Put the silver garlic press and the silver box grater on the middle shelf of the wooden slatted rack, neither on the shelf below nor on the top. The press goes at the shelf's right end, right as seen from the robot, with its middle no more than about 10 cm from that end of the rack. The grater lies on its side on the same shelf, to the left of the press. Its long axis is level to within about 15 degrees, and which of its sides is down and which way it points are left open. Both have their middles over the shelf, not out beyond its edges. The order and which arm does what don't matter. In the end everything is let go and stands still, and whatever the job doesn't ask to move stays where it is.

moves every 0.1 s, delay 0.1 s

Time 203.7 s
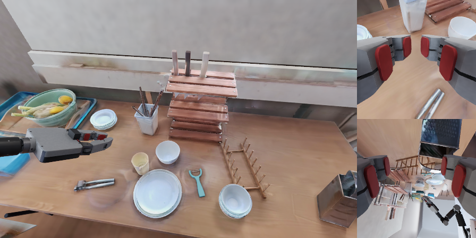C545 R650622320437572528468509406106e662548263 L425643366549564559576501435024e384614260 E500545

Re500506499 Le498507504
Re500506499 Le498507504
Re500506499 Le498507504
Re500506499 Le498507504
Re500506499 Le498507504
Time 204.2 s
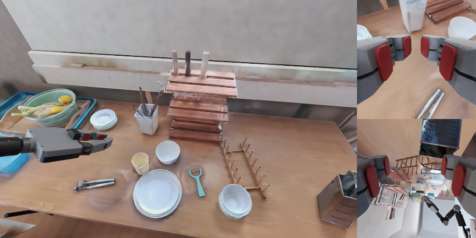C545 R650622320437572528468509406106e662548263 L425643366549564559576501435022e384614260 E500545

Re500506499 Le498507504
Re500506499 Le497507503
Re500506499 Le498507504
Re500506499 Le498507504
Re500506499 Le498507504
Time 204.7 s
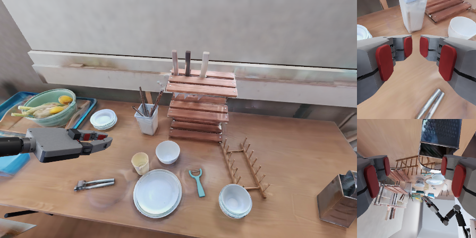C545 R650622320437572528468509406106e662548263 L425643366549564559576501435022e384614260 E500545

Re500506499 Le498507504
hold
hold
hold
hold
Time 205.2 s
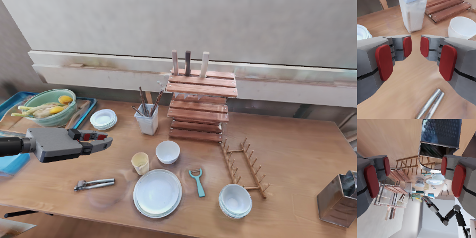C545 R650622320437572528468509406106e662548263 L425643366549564559576501435024e384614260 E500545

hold
R501500499500500499500
R503500499499500498500
R504500498499500497500
R505500498499500496500
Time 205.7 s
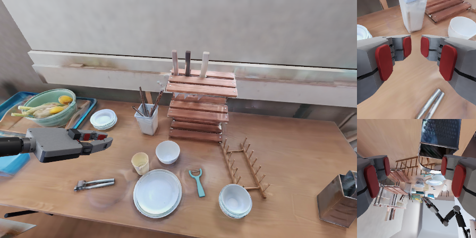C545 R651622320438573528468509406106e662548263 L425643366549564559576501435023e384614260 E500545

R505500497498501496500
R507503497499500495500e503514493 Le500505500
R507502497499500495500
R507502497498500495500 L500498500
R506501496498500496500 L500498500
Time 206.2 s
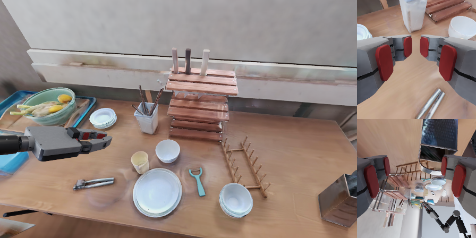C544 R655621321444579524470508405106e665553262 L424643365548564559577501437022e386615259 E500545

R506501497498500496500
R507502497498500496500
R506501497499500496500
R506501497499500497500
R507501497498500497500
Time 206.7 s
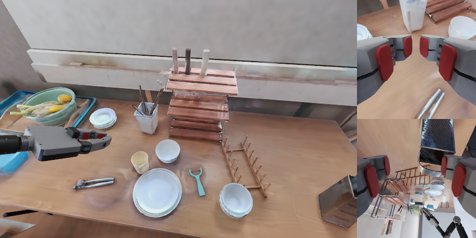C544 R658622319449583522471507405106e666554261 L424643365548565559577501436024e386615259 E500545

R506500497498500496500
R506500498498500496500
R506501497498500496500
R506501497499500496500
R504501498
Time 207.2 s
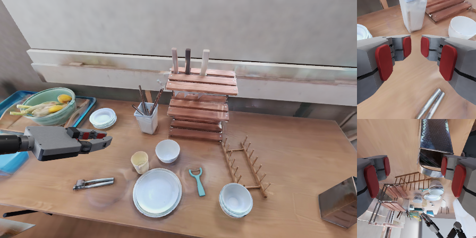C544 R661622318456587520471507404106e666553261 L424643364548565559577501437024e386615259 E500545

R504501498499500498500
R505500498499500497500
R504500499
R504500498498500498500
R504500498498500497500
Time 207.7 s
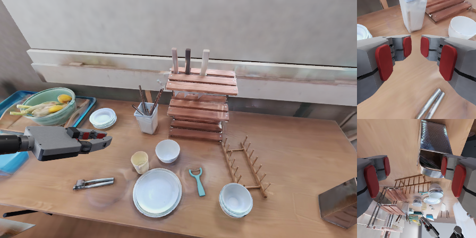C544 R663622317459590518472506404106e666553261 L424643365548565559577501436022e386615259 E500545

R503499499
R504500498499500498500
R503500499
R502500499499500498500
R502499499
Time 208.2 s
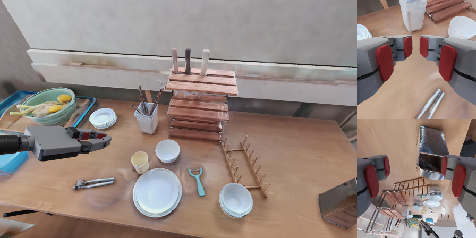C544 R665621317462591516472506404106e666552261 L424643364548565559577501437023e386615259 E500545

R503500498499500498500
R503500499
R502500499500500498500
R502499499
R503500499499500498500
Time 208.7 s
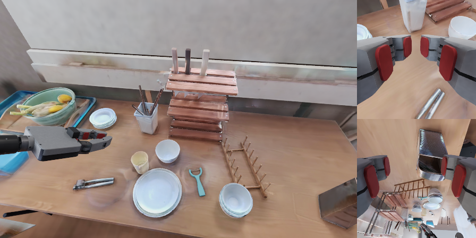C544 R666621316465592516472506404106e666552261 L424643364548565559577501437024e386615259 E500545

hold
R502500499
R502500499499500499500
R502499499
R502499499500500498500
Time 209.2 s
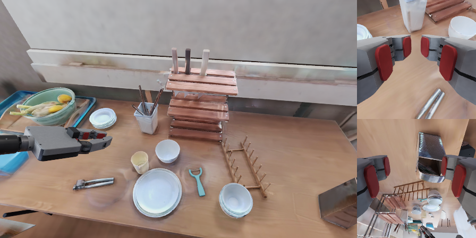C544 R667621316467593514472505404106e666552261 L424643364548565559577501437024e386615259 E500545

hold
hold
hold
hold
hold
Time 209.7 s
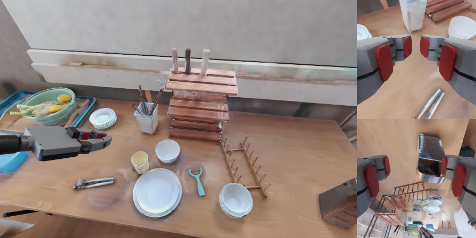C544 R667621316468594515472505404106e666552260 L424643364548565559577501437022e386615259 E500545

hold
hold
hold
hold
hold
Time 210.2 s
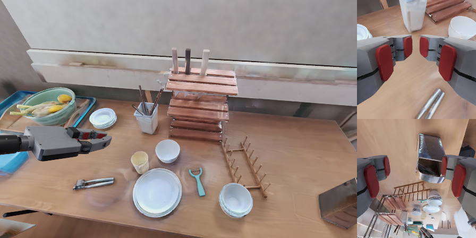C544 R667621316468594515472506404106e666552260 L424643364548565559577501437024e386615259 E500545

hold
hold
hold
hold
hold
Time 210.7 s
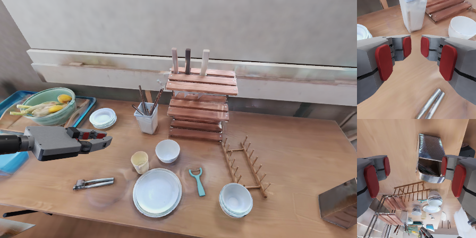C544 R667621316468594515472506404106e666552260 L424643364548565559577501437024e386615259 E500545

hold
hold
hold
hold
hold
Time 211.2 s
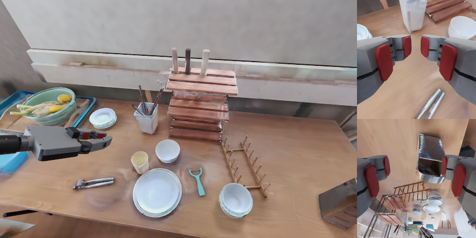C544 R667621316468594515472506404106e666552260 L424643364548565559577501437022e386615259 E500545

hold
hold
hold
hold
hold
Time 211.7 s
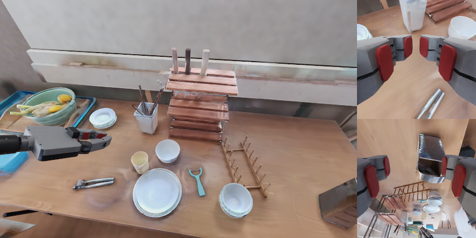C544 R667621316468594515472506404106e666552260 L424643364548565559577501437024e386615259 E500545

hold
hold
hold
hold
hold
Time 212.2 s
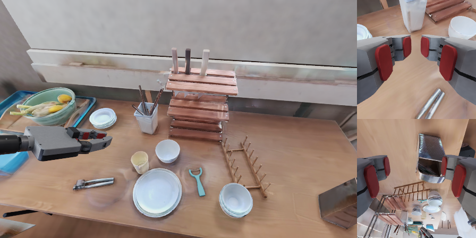C544 R667621316468594515472506404106e666552260 L424643364548565559577501437024e386615259 E500545

hold
hold
hold
hold
hold
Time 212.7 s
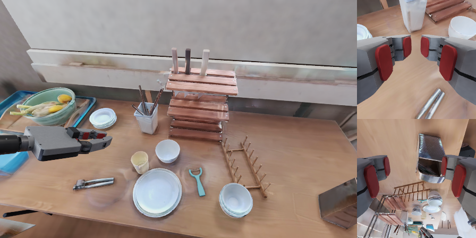C544 R667621316468594515472506404106e666552260 L424643364548565559577501437022e386615259 E500545

hold
hold
hold
hold
hold
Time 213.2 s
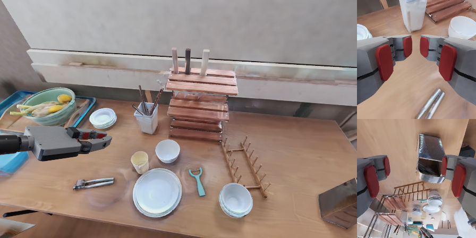C544 R667621316468594515472506404106e666552260 L424643364548565559577501437022e386615259 E500545

hold
hold
hold
hold
hold
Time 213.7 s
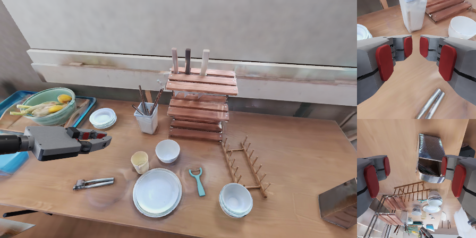C544 R667621316468594515472506404106e666552260 L424643364548565559577501437024e386615259 E500545

hold
hold
hold
hold
hold
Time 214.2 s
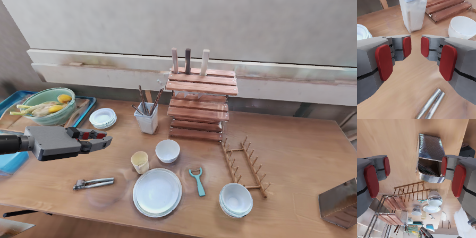C544 R667621316468594515472506404106e666552260 L424643364548565559577501437024e386615259 E500545

hold
hold
hold
hold
hold
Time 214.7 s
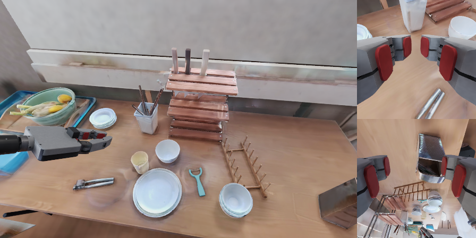C544 R667621316468594515472506404106e666552260 L424643364548565559577501437022e386615259 E500545

hold
hold
hold
hold
hold
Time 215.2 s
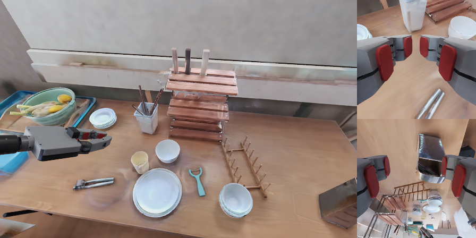C544 R667621316468594515472506404106e666552260 L424643364548565559577501437022e386615259 E500545

hold
hold
hold
hold
hold
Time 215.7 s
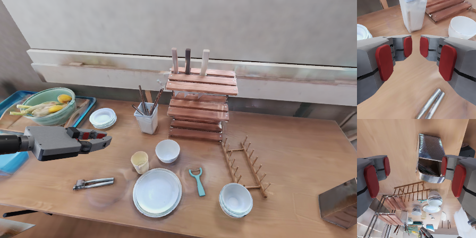C544 R667621316468594515472506404106e666552260 L424643364548565559577501437024e386615259 E500545

hold
hold
hold
hold
hold
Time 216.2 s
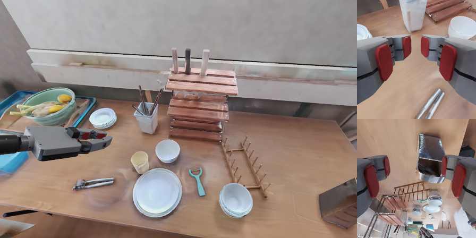C544 R667621316468594515472506404106e666552260 L424643364548565559577501437024e386615259 E500545

hold
hold
hold
hold
hold
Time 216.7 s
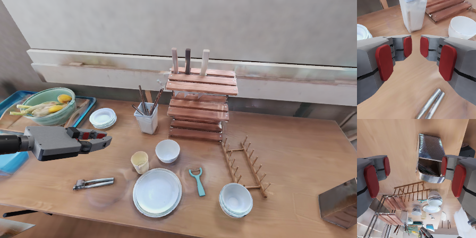C544 R667621316468594515472506404106e666552260 L424643364548565559577501437022e386615259 E500545

hold
hold
hold
hold
hold
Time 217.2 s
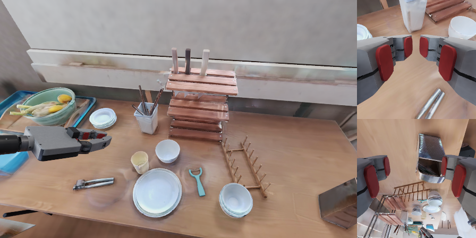C544 R667621316468594515472506404106e666552260 L424643364548565559577501437024e386615259 E500545

hold
hold
hold
hold
hold
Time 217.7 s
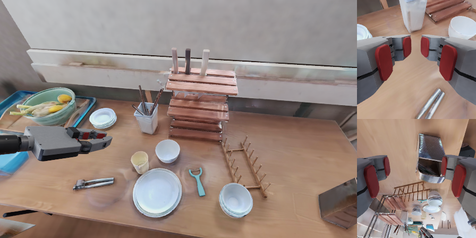C544 R667621316468594515472506404106e666552260 L424643364548565559577501437024e386615259 E500545

hold
hold
hold
hold
hold
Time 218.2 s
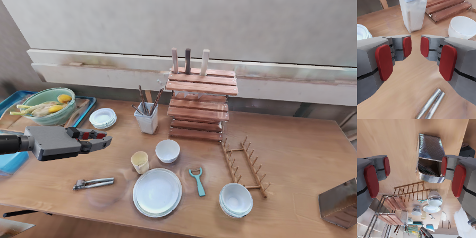C544 R667621316468594515472506404106e666552260 L424643364548565559577501437022e386615259 E500545

hold
hold
hold
hold
hold
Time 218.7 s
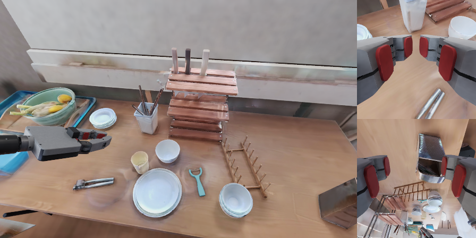C544 R667621316468594515472506404106e666552260 L424643364548565559577501437024e386615259 E500545

hold
hold
hold
hold
hold
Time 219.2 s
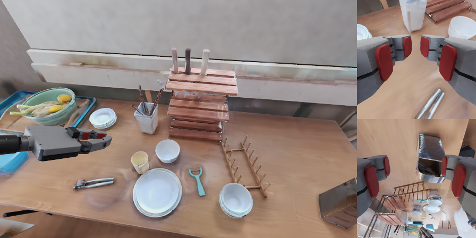C544 R667621316468594515472506404106e666552260 L424643364548565559577501437024e386615259 E500545

hold
hold
hold
hold
hold
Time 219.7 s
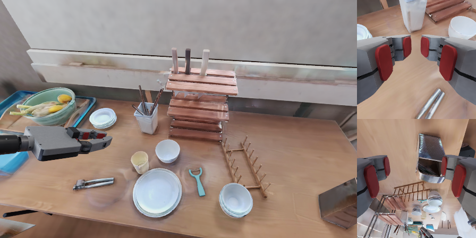C544 R667621316468594515472506404106e666552260 L424643364548565559577501437023e386615259 E500545

hold
hold
hold
hold
hold
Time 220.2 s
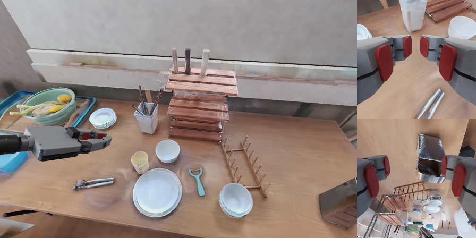C544 R667621316468594515472506404106e666552260 L424643364548565559577501437022e386615259 E500545

hold
hold
hold
hold
hold
